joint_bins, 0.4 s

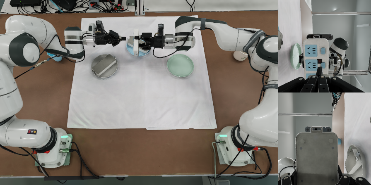R joints -20 76 71 -97 65 157 -56, 569 42 186, 7 100 -3, 2 -3 -100, 71. L joints -3 42 -13 -103 -94 102 54, 582 113 200, -4 -100 3, 0 3 100, 1. Camera -95 18 1033, 36 1 -93, -1 -100 -1

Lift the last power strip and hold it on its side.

128 128 128 128 128 128 128 88 130 128 126 128 129 129 128 0
